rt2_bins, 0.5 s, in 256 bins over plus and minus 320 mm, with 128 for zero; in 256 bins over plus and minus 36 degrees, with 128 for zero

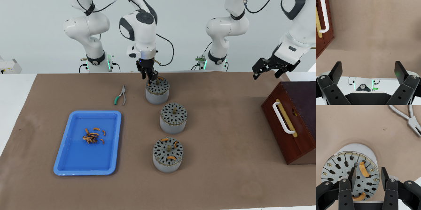R 325 -76 131, 1 1 -100, -75 -67 -1, 47. L 518 393 330, -14 0 -99, 4 -100 0, 88. Camera 1037 -77 865, -59 5 -80, 5 100 3

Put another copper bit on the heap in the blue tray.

0 128 128 126 128 128 128 120 128 128 128 128 128 128 0
